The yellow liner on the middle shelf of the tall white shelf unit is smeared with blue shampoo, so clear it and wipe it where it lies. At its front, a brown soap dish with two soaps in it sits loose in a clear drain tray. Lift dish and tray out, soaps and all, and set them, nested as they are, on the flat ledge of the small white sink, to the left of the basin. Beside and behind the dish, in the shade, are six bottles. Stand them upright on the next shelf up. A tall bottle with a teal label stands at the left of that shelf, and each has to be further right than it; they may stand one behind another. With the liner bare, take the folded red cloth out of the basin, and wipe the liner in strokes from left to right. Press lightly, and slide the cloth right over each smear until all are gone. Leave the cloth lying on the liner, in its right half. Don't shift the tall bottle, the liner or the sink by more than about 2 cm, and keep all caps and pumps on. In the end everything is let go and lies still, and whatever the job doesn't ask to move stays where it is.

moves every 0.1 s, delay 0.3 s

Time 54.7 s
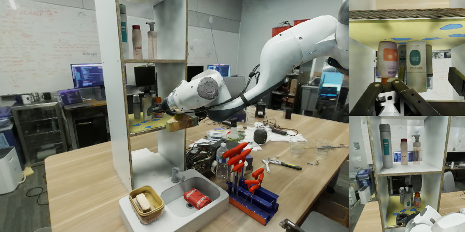C516 R474553446451540577415499447059e607486361

R489514498498497497500
R490513496498498497500
R491512495498498496500
R491511496499498497500
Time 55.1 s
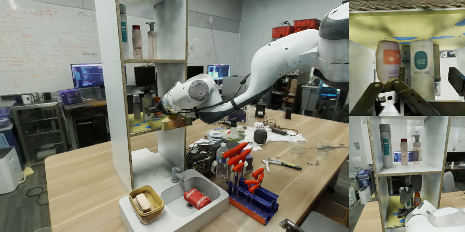C516 R470555454451540578415498448059e603493366

R493507497
R497504499
R501502500
R502501501
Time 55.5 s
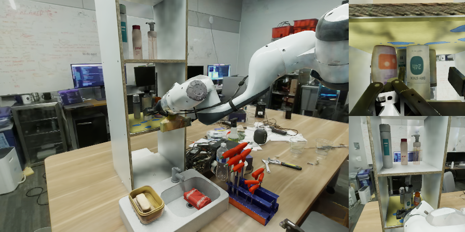C516 R468557453451542576416499446059e601493366

R502500501
hold
hold
hold
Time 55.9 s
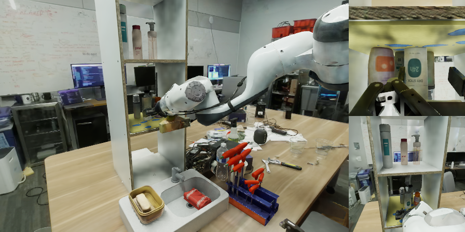C516 R467558453451542576416500446059e600494367

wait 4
R496499512500498500500
R491498524500496500500
R485499533500495500500
R480502536500496500500
R474506534
R471508531
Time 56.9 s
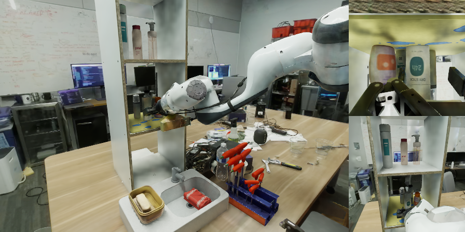C516 R468557454450542575417500444059e600494367

R470509529
R471509528
R479507521
R486506514
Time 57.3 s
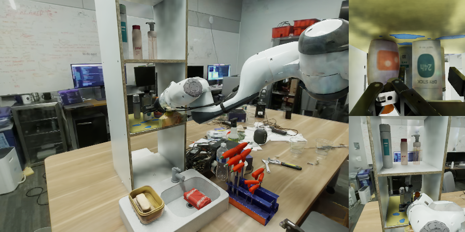C516 R463557465447543573419500442059e594501371

R492505508501500500460
R496504505500500500460
R497503503500500499460
R497503501500500499460
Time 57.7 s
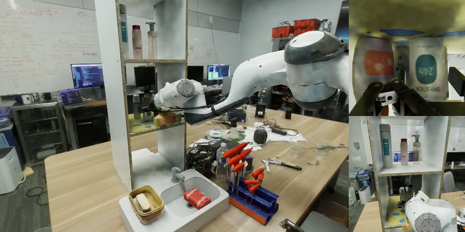C516 R458559470447543573419499441058e588507372

R497503500500500499460
R498503499500500500460
R500487499
R501470499
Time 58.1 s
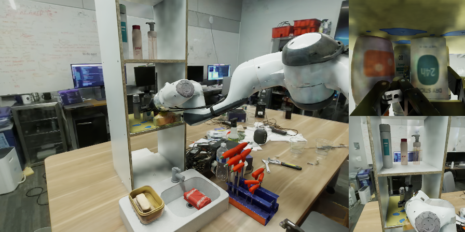C516 R457559471447542573419499441047e587508373

R515464481
R529460463
R546467442
R561476429501502498490
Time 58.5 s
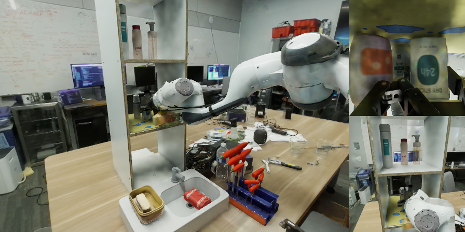C516 R456557471446543572419498441047e587507372

R571481423502505497490e562417448
R576483421502507497490e557416437
R576471430503515499490
R576459440504521501490
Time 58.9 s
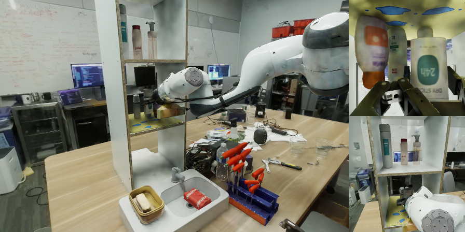C516 R463547459443542571421495439047e598495367

R566444455504520502490
R556437466502517501490
R540432480500508498490
R526428490498499497490
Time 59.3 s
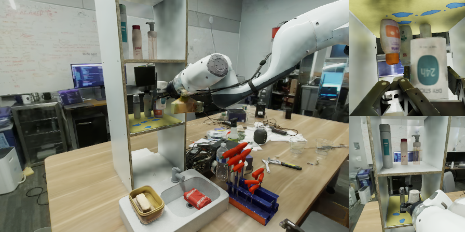C516 R479537443447541574417491446047e613480355

R510424494499492495490e500475458
R500417497500490495490
R488415494504489493490
R478415489507489492490
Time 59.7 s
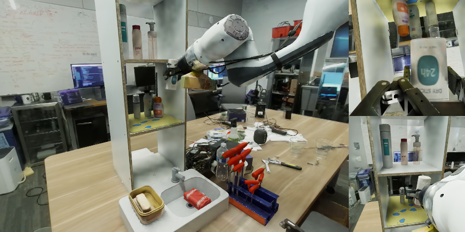C516 R491512436452542577413486453047e619465335

R474428485509491491490
R475440485509493491490
R484463489507496493490
R493481494504498495490
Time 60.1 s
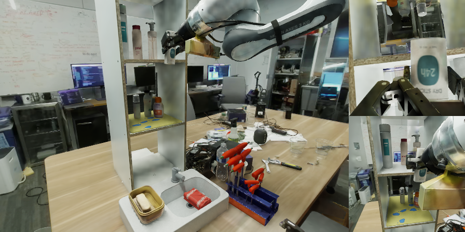C516 R489490435445544571418489444047e620463330

R501492498502500496490
R504497499502501497490
R504497499501501498490
R503497499501501498490
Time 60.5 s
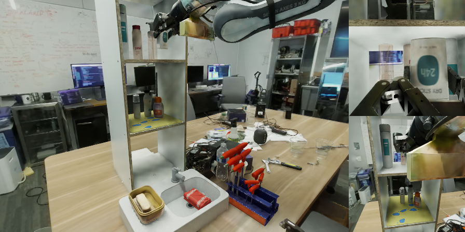C516 R482476432443542570422497438047e618462331

R503497498
R502497498
R502498499
R502499500
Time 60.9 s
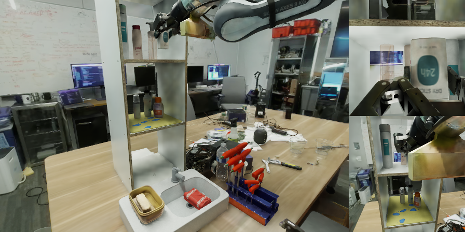C516 R482476432443542571422498438047e618462331

R502500501
R502500501
hold
hold
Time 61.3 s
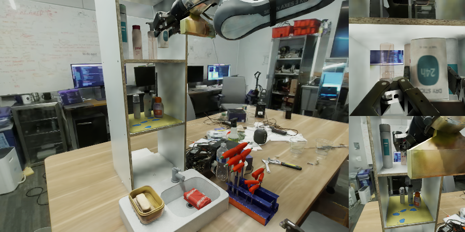C516 R482475432444542571421499438047e618462331

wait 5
R487504514
R475507529
R457509550
R443507564
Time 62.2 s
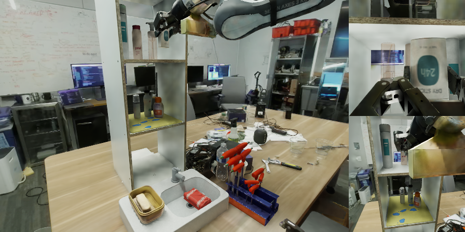C516 R483475432444543571421499439047e617463332

R438504566
R439502564e429533549
R447507556e439536544
R454517550
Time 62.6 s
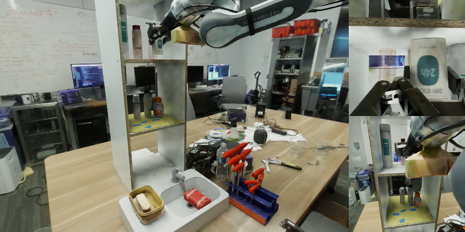C516 R474481445445544571421500439047e607465340

R467526537
R475531526
R484526516
R488518509
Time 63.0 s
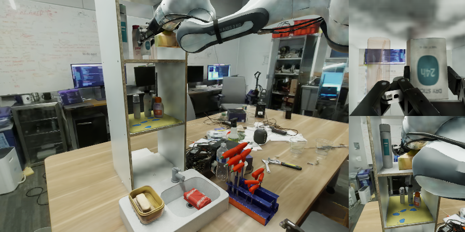C516 R460481460445541572421500439047e591473351

R490512505
R491512502
R490513501500500498515
R490514501500500498515
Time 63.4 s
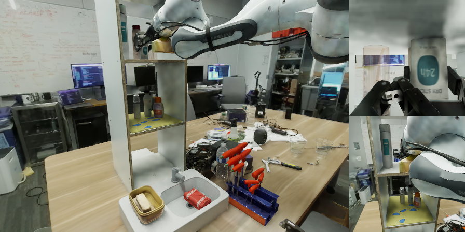C516 R458485465444542572421498439047e587478356

R491512501500500498515
R494511501499500499509
R498506502
R501502502
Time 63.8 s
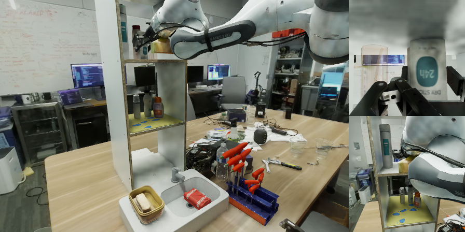C516 R456486465444542572421500439057e586478356

R502499501
R502499500
hold
hold
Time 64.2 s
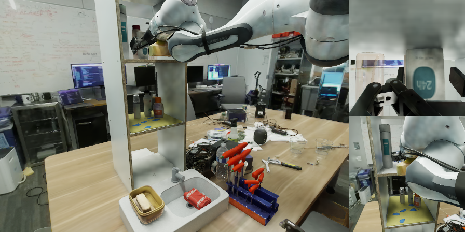C516 R455488466444542571421500439062e585479357

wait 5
R506488492
R511476485
R527477467
R541484451
R555495436
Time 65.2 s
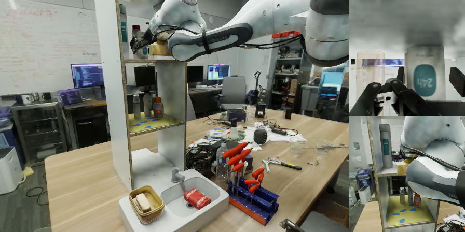C516 R455487466444542572421499439062e586478356

R560503431
R550514445498502497500e529449424
R548526453499503495500e519457425
R536529468500503495500
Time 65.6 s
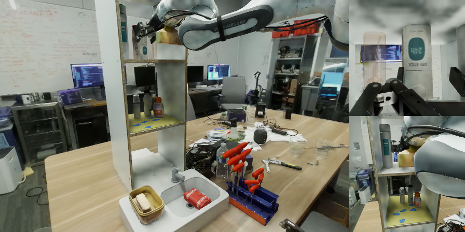C516 R462477456442540571422499437062e594471350

R540527467501504496500
R531519475501503498500
R535531488506503494500
R538546501510502491500
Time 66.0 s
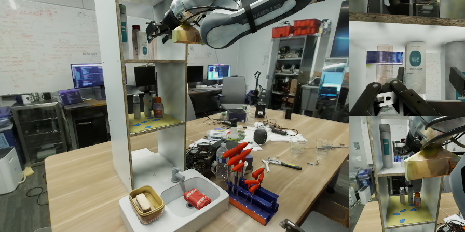C516 R477480440445542572422503438062e605459330

R539562508509502492500
R535570510506502495500
R520550507503501498500
R509550505497500506500e492504515
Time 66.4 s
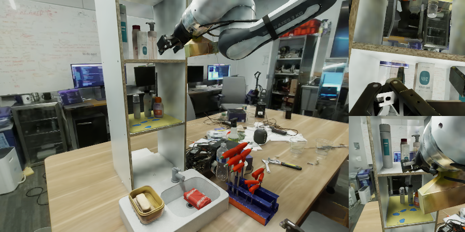C516 R489492436452543577420514442062e608455321

R498530501496499508500e500506518
R495541500492498513500
R492552499490501517500
R489568497488503521500e561553574
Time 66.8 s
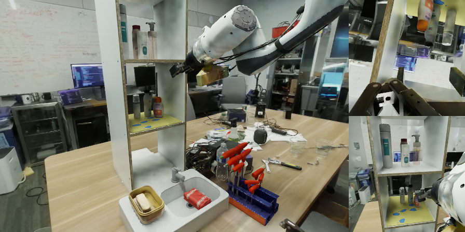C516 R499513439456542579419519445062e604454320

R479580491490507516514e545553574
R469587487493510511514
R460576499495510506512
R455562514497508503500
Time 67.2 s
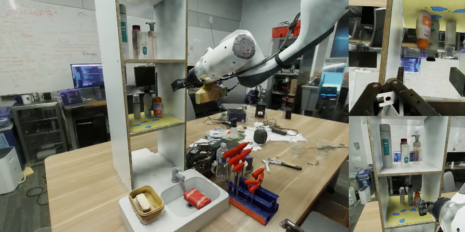C516 R500529441456541580414507449063e609460331

R456540535498505502500
R459524552499502502500
R463515557
R467514556
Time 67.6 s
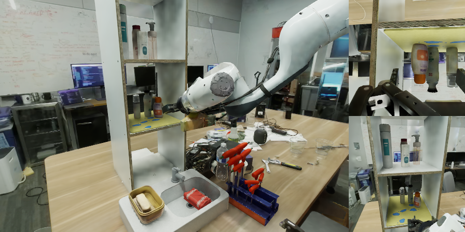C516 R492553442464542583409502459076e611473349

R474513538498497501500
R479512520498496501500
R484509506498495501500
R488506499498495501500
